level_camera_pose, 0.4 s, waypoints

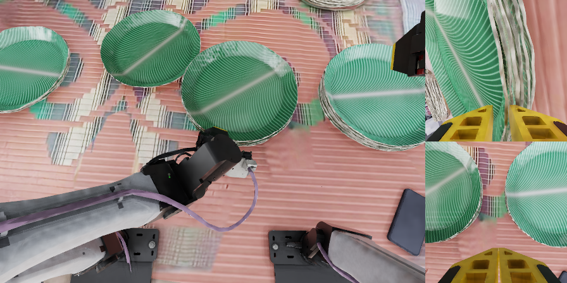R 271 249 217, 1 88 48, 100 -1 0, 0. L 8 490 191, 29 62 73, -23 79 -57, 13. Camera 557, -2 94 35, 100 2 0
R568562304501588548600499500000 L502622298529562573477579443013

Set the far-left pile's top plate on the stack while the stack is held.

L499621293528563573476578442012
